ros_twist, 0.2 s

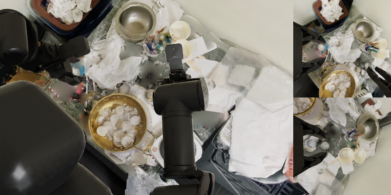R 447 -23 47, 23 27 -94, 75 -66 0, 56. L 274 229 76, 28 -19 -94, -56 -83 0, 57. Camera 133 -174 1351, 16 14 -98, 64 -77 0

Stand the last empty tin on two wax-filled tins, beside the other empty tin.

right_twist: {linear: {x: 0.004, y: 0.001, z: -0.014}, angular: {x: 0.00, y: 0.00, z: -0.02}}
right_gripper: {position: 0.057}
left_twist: {linear: {x: -0.018, y: 0.036, z: -0.025}, angular: {x: -0.01, y: 0.00, z: 0.04}}
left_gripper: {position: 0.057}
